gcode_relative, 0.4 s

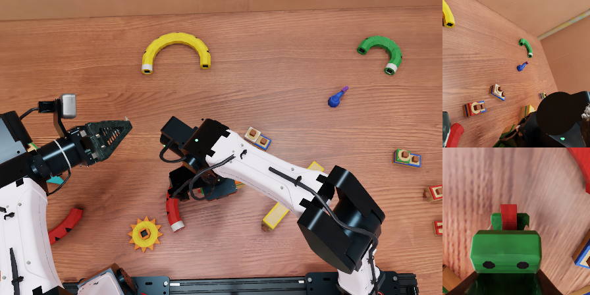R 228 38 88, -1 -5 -100, 96 27 -3, 29. L 298 222 257, 56 -77 -29, -30 -52 80, 91. Camera 19 24 908, 34 1 -94, -2 -100 -1

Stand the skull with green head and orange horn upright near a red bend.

T1 G91 G1 X-12.4 Y2.9 Z-28.4 A-3.1 B-0.4 C7.1 S0.0
T2 G91 G1 X0.1 Y0.2 Z-0.3 A-0.1 B0.0 C0.2 S91.4
